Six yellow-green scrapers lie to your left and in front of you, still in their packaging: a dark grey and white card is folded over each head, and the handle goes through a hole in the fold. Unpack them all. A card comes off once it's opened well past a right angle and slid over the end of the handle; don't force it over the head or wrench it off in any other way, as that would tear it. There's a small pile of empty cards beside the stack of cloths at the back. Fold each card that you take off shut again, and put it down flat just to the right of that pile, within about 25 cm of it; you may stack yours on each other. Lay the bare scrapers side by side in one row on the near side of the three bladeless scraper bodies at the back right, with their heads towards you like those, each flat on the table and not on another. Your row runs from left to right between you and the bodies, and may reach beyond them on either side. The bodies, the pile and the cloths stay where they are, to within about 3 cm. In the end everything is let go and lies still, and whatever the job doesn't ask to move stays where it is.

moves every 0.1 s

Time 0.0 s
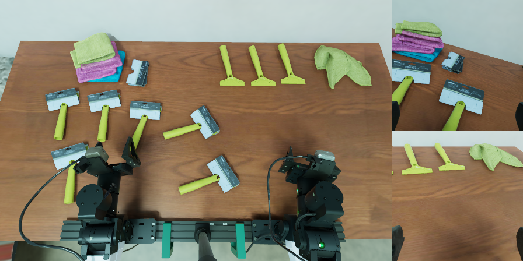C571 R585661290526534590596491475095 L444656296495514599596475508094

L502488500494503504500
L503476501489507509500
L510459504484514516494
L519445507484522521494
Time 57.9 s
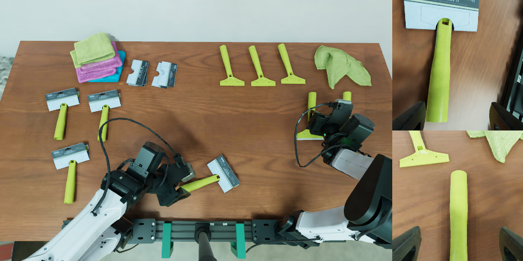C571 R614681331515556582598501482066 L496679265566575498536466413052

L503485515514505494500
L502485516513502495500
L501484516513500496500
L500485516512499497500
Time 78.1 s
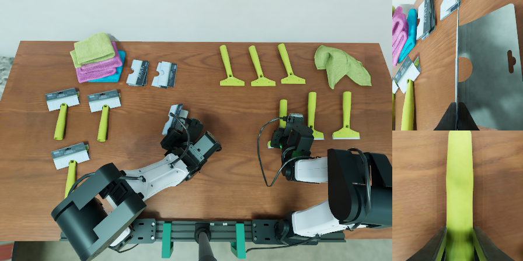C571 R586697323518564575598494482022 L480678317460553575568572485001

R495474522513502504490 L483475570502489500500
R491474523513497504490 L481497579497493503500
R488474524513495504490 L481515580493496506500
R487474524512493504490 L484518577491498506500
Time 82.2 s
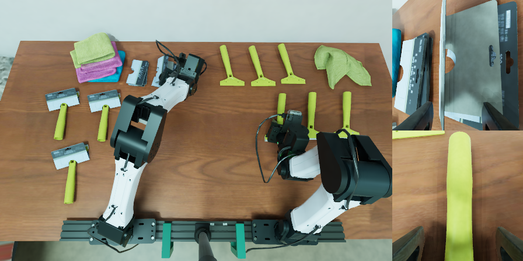C571 R584698329515556582598500482062 L473692372454567558580559495043

R503466518503500499506 L521470525507498435513
R503444524506500499500 L515460528508497434506
R503431525509500499500 L515457527509498436500
R502442513507500499500 L520475518507501453500
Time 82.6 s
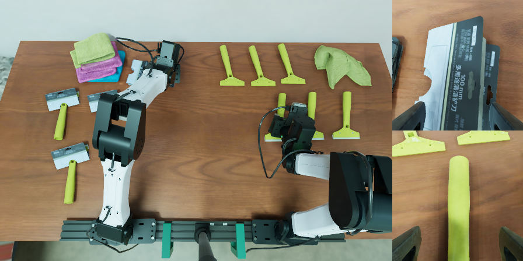C571 R584687331515557581598500482065 L473690379492579561600507504052

R500456503505500499500 L523496507503503468500
R500479497502500500500 L520512500501503482500
R500491497501500500500 L515519500501503491500
R500497498 L509522498499502495500
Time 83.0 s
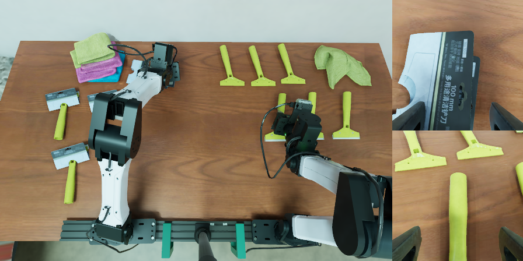C571 R584682331515556582598500481065 L476692381506577564599489504052

R500498498 L507524496498502497500
R500498498 L506517496498502497500
R500498498 L506510497498502497500
R500498498 L506510496497502497500
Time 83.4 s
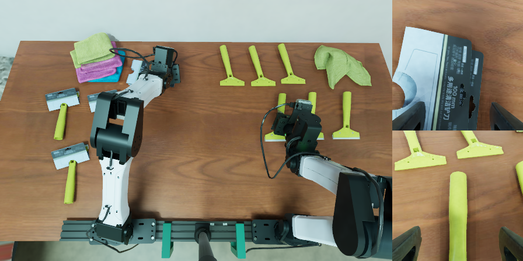C571 R584682331515556581598500481065 L476695381506576564599489504052

R500498499 L506509497497502497500
R500498500 L506509497497502497500
L506509497498502497500
L506509497498502497500
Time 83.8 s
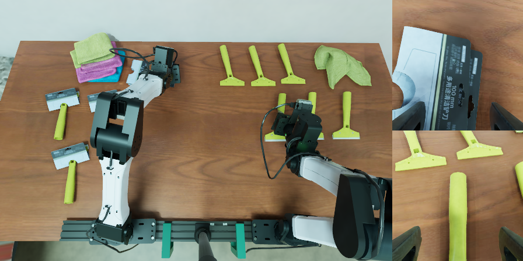C571 R584681330515556582598500481065 L477695381507576564599488503052

L505509497498502498500
L504509497498502499500
L503508497
L502508497
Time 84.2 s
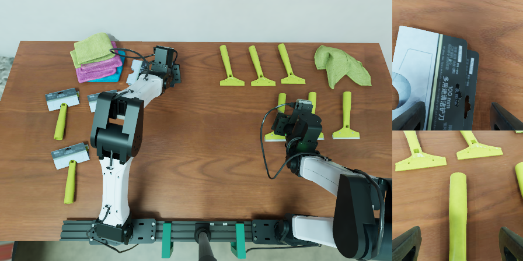C571 R584681330515556582598500481065 L478695381508576564599487503052

L502508497
L501508497
L501507497
L501507497
L501507497
L500507497
L500507497
L501507497
L501507497
L502484504500500500500
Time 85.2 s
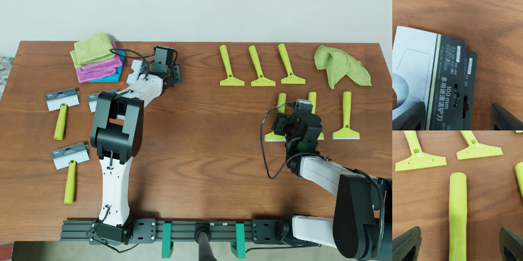C571 R584681330515556582598500481065 L478695381509576564599487502052

L504461511502500499500
L501448511504500499500
L497438512507499500500
L480433497510498503500
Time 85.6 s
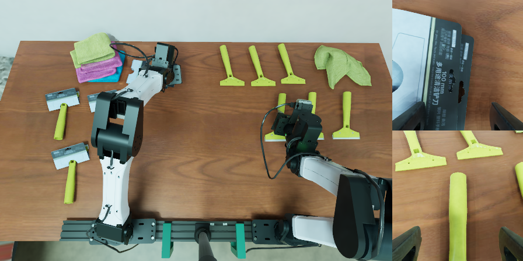C571 R584681330515556582598500481065 L479695378511582556599486502052

L464427482512497505500
L445427461513497506500
L430428454515496506500
L423437450514496506500
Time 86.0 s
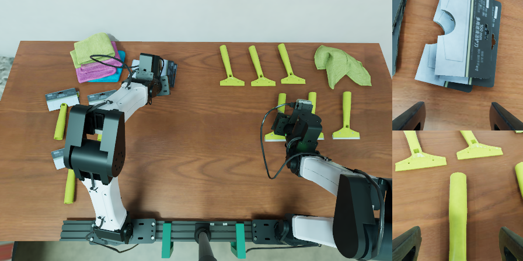C571 R584681330515556582598500481065 L465688360508583556599488504052

L426447449512498506500
L432451450512500507500
L435452451512500507500
L436451452513501507500
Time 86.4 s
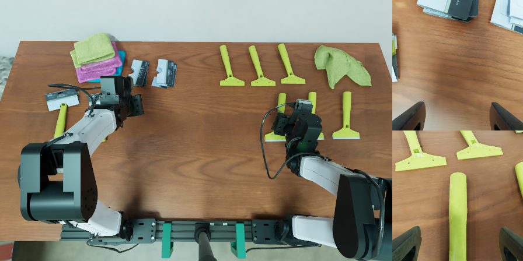C571 R584681330515556582598500481065 L445684338505583556599489508052

L436453452514501508500
L438459452513502509500
L442466452511503510500
L454474462510504510500
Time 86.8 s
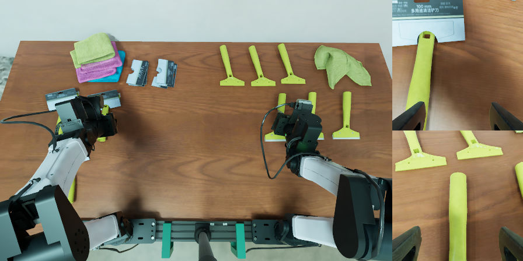C571 R584681330515556582598500481065 L426680320502581559599490511052

L464479472510504511500
L481483489510504511500
L490483502510503511500
L492478508509502510500
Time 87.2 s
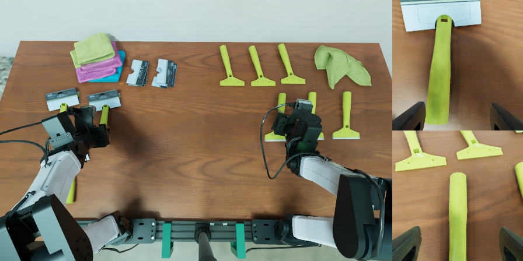C571 R584681330515556582598500481065 L422682314502579561599492508052

L491477506508500509500
L490477506507500508500
L490478506507500508500
L490477506507500508500
L490477506507499508500
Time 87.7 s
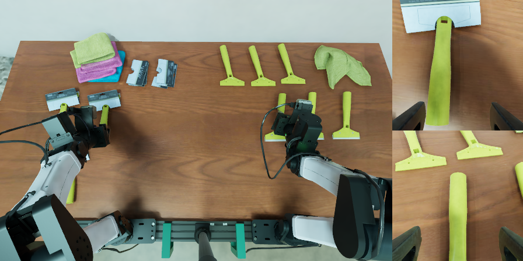C571 R584681330515556582598500481065 L422681315501579562600493507052

L490478506507499508500
L491481505506499507500
L494489502503499504500
L496495501
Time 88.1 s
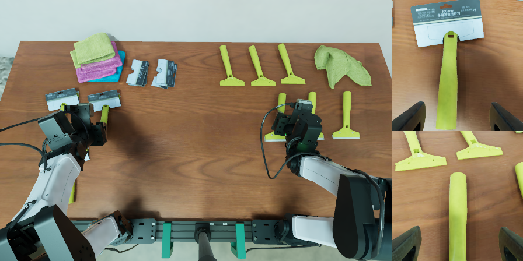C571 R584681330515556582598500481065 L420677316497575566600498506052

L498497501
L498498501
L499497501
L500498501
L500498502
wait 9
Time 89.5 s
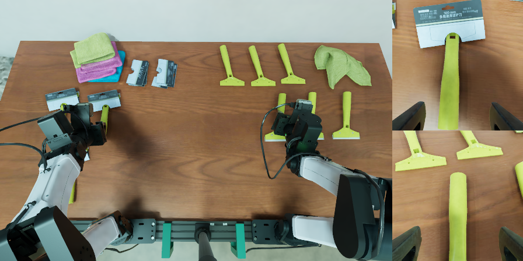C571 R584681330515556582598500481065 L420677316496575566600499507052

hold
hold
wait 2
L496519501
L492537503
